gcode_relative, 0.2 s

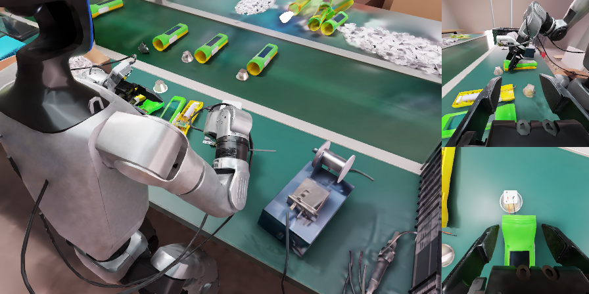R 299 -99 28, 48 12 -87, 29 -96 3, 69. L 243 92 116, 8 -99 -12, -100 -9 4, 59. Camera -180 -361 629, 57 35 -74, 52 -85 0

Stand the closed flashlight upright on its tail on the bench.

T1 G91 G1 X0.0 Y1.4 Z-0.9 A0.1 B0.0 C-0.1 S65.7
T2 G91 G1 X0.2 Y0.2 Z0.4 A-0.4 B0.1 C-0.2 S59.5
